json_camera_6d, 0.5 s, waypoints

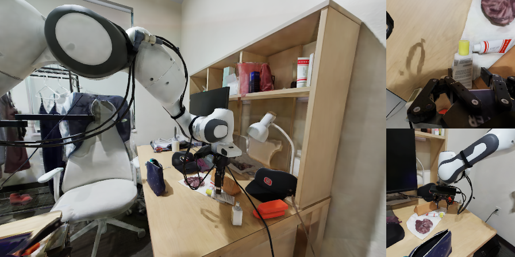R 118 264 616, -2 99 14, 34 -12 93, 61. Camera 394, 3 -99 -14
{"arm": {"position": [0.118, 0.264, 0.616], "rotation": [-0.941, -0.066, 0.332, 0.338, -0.120, 0.934], "gripper": 0.061}}

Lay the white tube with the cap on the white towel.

{"arm": {"position": [0.089, 0.171, 0.589], "rotation": [-0.940, -0.076, 0.334, 0.341, -0.126, 0.932], "gripper": 0.088}}
